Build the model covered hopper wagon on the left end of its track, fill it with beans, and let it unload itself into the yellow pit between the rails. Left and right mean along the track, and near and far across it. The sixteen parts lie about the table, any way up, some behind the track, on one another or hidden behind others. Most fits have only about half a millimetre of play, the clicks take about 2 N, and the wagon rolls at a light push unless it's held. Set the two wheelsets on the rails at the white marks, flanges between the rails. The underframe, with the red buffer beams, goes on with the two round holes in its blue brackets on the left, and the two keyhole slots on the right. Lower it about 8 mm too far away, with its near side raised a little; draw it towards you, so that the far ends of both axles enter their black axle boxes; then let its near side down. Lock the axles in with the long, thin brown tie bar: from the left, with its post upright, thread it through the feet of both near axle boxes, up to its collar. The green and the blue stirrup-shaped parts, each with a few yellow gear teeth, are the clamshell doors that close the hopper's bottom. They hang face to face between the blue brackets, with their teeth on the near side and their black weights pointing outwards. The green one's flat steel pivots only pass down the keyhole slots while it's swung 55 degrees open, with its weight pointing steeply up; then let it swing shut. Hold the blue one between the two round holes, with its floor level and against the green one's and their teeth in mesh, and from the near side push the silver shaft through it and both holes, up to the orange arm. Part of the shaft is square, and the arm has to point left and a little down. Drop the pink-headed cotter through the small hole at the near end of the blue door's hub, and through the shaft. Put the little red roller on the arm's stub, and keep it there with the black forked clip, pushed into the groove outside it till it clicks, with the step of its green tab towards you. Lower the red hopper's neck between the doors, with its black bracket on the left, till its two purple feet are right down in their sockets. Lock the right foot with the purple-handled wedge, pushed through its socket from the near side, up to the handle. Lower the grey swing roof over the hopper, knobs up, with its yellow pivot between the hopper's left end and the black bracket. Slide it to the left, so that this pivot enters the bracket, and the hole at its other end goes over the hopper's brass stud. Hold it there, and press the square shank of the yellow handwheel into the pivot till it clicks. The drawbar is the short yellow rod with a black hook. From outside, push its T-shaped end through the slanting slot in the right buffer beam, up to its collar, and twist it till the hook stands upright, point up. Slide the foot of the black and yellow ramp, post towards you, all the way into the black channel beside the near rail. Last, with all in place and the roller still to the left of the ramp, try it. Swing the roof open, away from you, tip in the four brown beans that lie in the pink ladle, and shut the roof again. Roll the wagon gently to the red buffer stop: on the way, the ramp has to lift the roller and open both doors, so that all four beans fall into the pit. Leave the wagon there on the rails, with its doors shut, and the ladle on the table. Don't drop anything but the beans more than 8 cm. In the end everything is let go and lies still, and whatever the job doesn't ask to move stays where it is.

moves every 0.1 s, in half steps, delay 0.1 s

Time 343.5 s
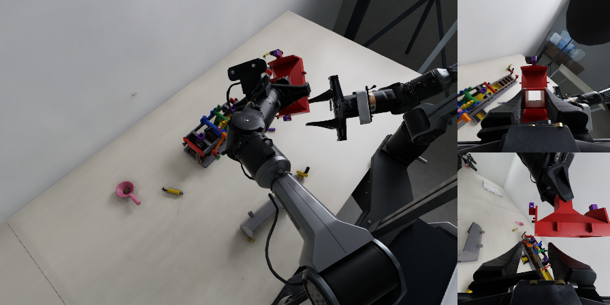C559 R546634363401513489484448584044 L527610365539533586584449481034

R460500496500500500484
R460502496
R470500496
R474498497
R475500496
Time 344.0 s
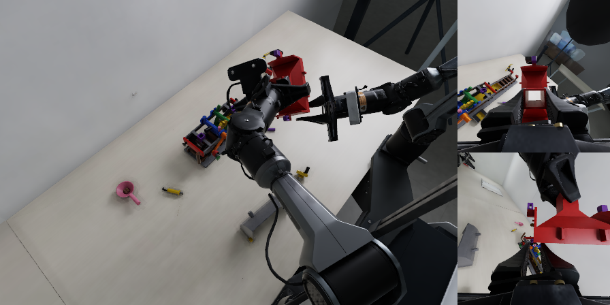C559 R540634362402514489483448584022 L527610365539533586584449481034

R475500496
R477500497
R477500497
R478500498
R480498497
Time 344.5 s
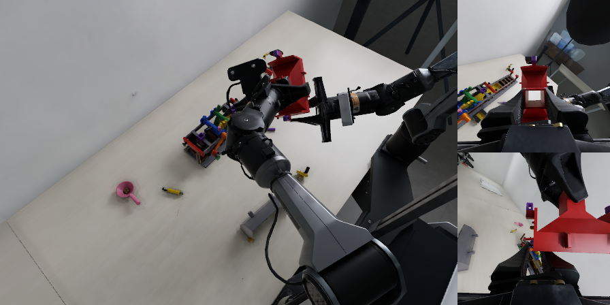C559 R536634362402514489483448584022 L527610365539533586584449481034

R487498497
R491498498
R494498501
R496498499
R496498499
R496498499
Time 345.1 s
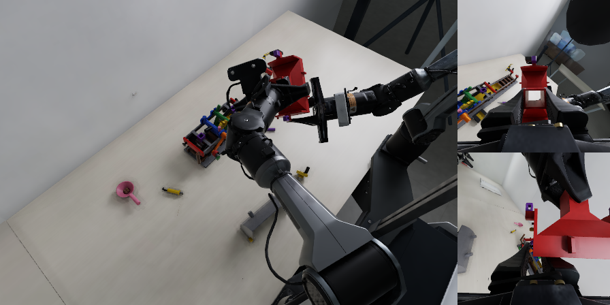C559 R534635362402514489483448584022 L527611365539533586584449481034

R496498499
hold
hold
hold
hold
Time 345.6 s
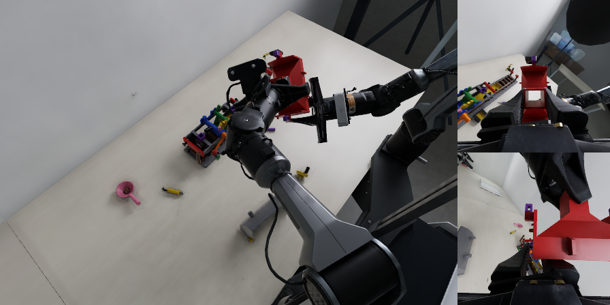C559 R534634361402513489484448584022 L527611365539533586584449481034

R500500500499500502478
R500500500499500502478
R500500500500500500492
R502500501500500500494
R502500501500500500494
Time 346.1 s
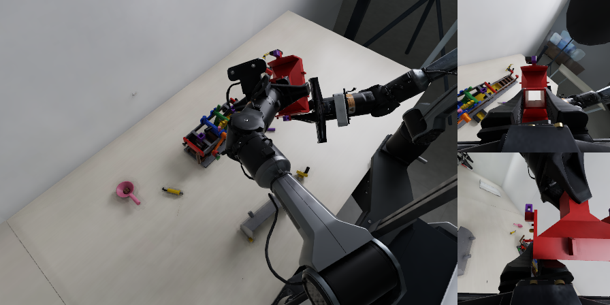C559 R533634361401513489484448584007 L527610365539533586584449481034

R501500498500500500494
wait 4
L500500500500500500514
L500500500500500500514
L500500500500500500512
hold
hold
hold
L493496484
L485492470
L488492473
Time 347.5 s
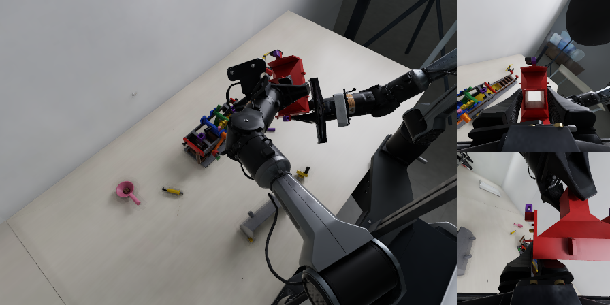C559 R533634361401513489484448584007 L526610365539533586584448482047

L491490467
L493492467
L493496464
L495496468
L497498472
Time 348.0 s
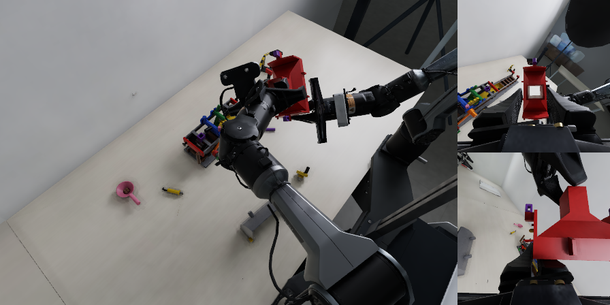C559 R533634361401513489484448584007 L523607360539532587584448482047

L497498475
L497498475
L497498475
L499500479
L501502483
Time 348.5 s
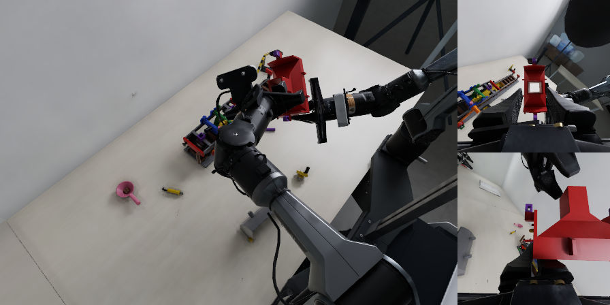C559 R533634361401513489484448584007 L522606356539532587584448482047

L502504488
L503504490
L505504491
L505504491
L503502493
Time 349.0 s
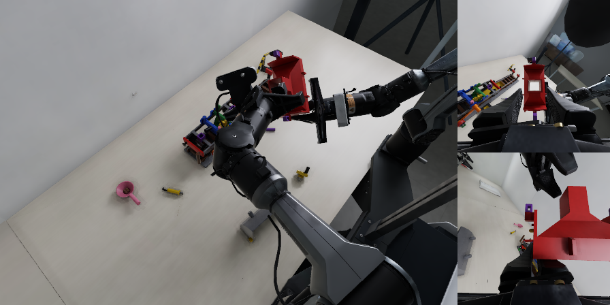C559 R533634361401513489484448584007 L522606356539532586584448481047

L501502496
hold
hold
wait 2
L471510508493486502500
L443522513488474503500
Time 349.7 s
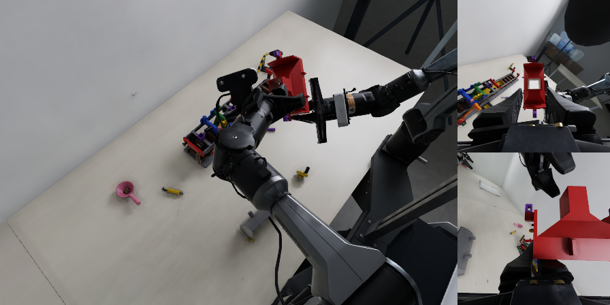C559 R533634361401513489484448584007 L522607355539534586584449482047

L442522515489472504500
L429526515486468504500
L422534514482464503500
L436528513484472500500
L430534511484468500500
